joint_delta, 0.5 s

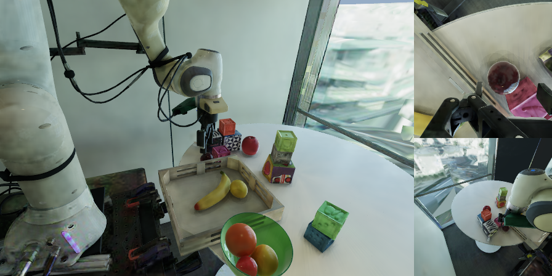R joints 17 6 4 -144 0 150 63, 435 170 79, 0 0 -100, 65 76 0, 72. Camera 183 -449 488, 33 81 -48, 93 -36 3

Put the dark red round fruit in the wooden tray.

R494503507497488510515501
